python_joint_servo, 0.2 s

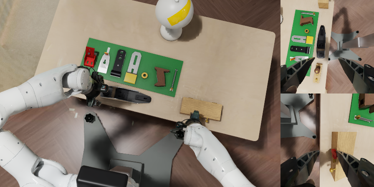R joints -10 -9 -24 -120 5 37 32, 354 -298 48, 35 0 -94, 94 0 35, 56. L joints -42 -45 52 -111 -65 33 -42, 376 137 202, 2 -25 -97, -100 -6 -1, 70. Camera 163 -93 1413, 20 5 -98, 20 -98 -1
right.servo_j([-0.178, -0.157, -0.419, -2.092, 0.093, 0.652, 0.554])
right.gripper.move(0.056)
left.servo_j([-0.730, -0.782, 0.916, -1.939, -1.129, 0.568, -0.735])
left.gripper.move(0.070)

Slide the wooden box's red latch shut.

right.servo_j([-0.175, -0.139, -0.420, -2.084, 0.082, 0.630, 0.562])
left.gripper.move(0.071)
